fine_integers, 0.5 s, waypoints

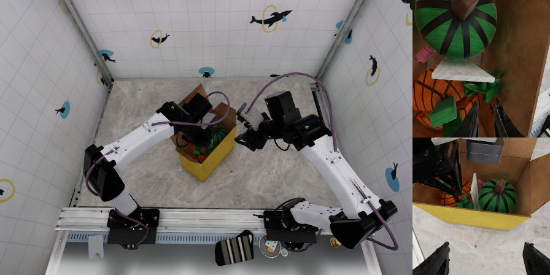R 231 -108 292, 35 60 -72, 86 -52 -1, 64. L 242 17 199, 11 -36 -93, -47 -84 28, 13. Camera -165 -14 946, 50 4 -87, 2 -100 -3
23091,-10792,29198,-22724,-12772,-9095,6425,24174,1737,19902,27137,-6546,2739,1350

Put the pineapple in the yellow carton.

23091,-10792,29200,-22718,-12791,-9114,6483,24245,1510,19810,26665,-7123,4073,1402
